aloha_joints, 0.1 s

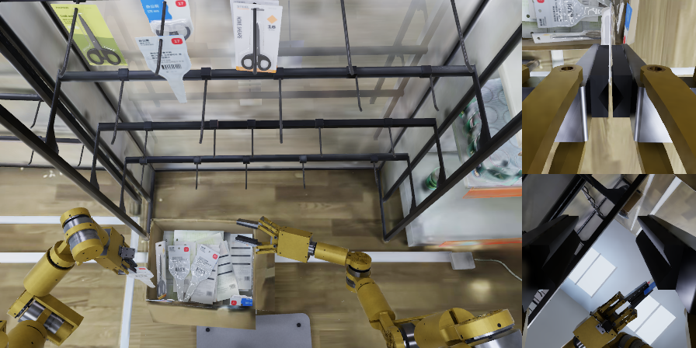R joints -93 92 99 -50 97 60 7, 401 15 516, 34 92 -22, -76 13 -63, 44. L joints 58 76 -57 -105 -43 124 30, 294 334 561, -14 -7 -99, -99 5 13, 2. Camera 68 -50 1909, 35 -1 -94, -5 -100 -1
[1.017, 1.323, -1.000, -1.830, -0.744, 2.160, 0.515, 0.02, -1.622, 1.613, 1.729, -0.881, 1.685, 1.053, 0.128, 0.48]

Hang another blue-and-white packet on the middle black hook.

[1.026, 1.321, -0.998, -1.840, -0.741, 2.158, 0.515, 0.00, -1.593, 1.659, 1.725, -0.832, 1.657, 1.046, 0.050, 0.49]
